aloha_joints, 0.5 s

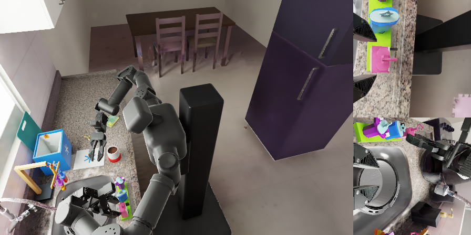R joints -56 -89 81 -128 -57 -2 28, 361 -118 164, 24 87 -42, 97 -26 1, 30. L joints 90 129 73 -105 14 -36 -86, 261 167 93, -50 -4 -86, -8 100 -1, 59. Camera 96 690 1164, -19 -70 -69, -96 26 0
[1.568, 2.248, 1.268, -1.831, 0.247, -0.625, -1.503, 0.54, -0.970, -1.555, 1.422, -2.237, -1.001, -0.036, 0.495, 0.28]

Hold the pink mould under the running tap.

[1.548, 2.255, 1.219, -1.840, 0.221, -0.624, -1.462, 0.54, -0.970, -1.555, 1.422, -2.237, -1.001, -0.036, 0.495, 0.28]
